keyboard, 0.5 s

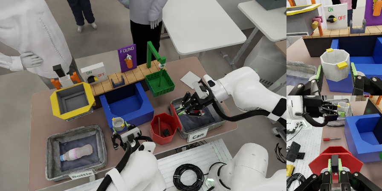R 171 733 338, -81 53 -26, -31 0 95, 15. L -113 784 285, -51 23 83, 86 1 52, 56. Camera 988, 0 86 50, 100 0 0

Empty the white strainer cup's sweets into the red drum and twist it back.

R> x15 L> a110 f15 w13 i5 q9 j3 x40
